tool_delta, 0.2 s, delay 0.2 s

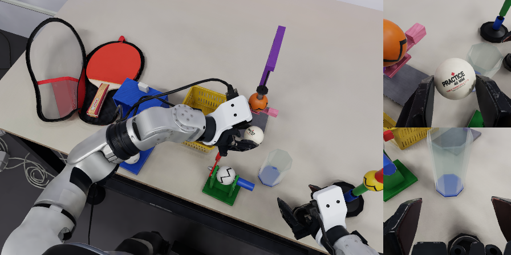R 216 615 175, -31 49 81, 94 1 35, 72. L 121 554 282, 85 51 14, 17 -1 -99, 38. Camera 687, 0 88 48, 100 0 0

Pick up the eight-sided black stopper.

R473505465489482509501 L500500500500500500493
